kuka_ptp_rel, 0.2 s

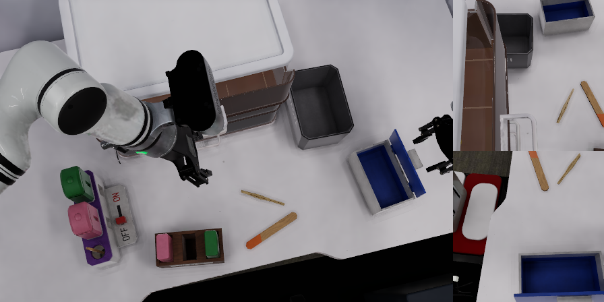R joints 28 79 -91 -43 73 90 -114, 312 -372 152, -4 32 -95, 99 13 0, 49. L joints -73 -84 129 72 -90 -75 35, 363 27 261, 1 -34 -94, -100 -3 0, 56. Camera 159 27 978, 27 -6 -96, -21 -98 0

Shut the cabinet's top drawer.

R: GRIP(50.0)
L: PTP_REL {A1 -1.37, A2 -1.15, A3 -0.34, A4 -5.11, A5 -0.69, A6 -0.42, A7 3.44}
L: GRIP(57.3)
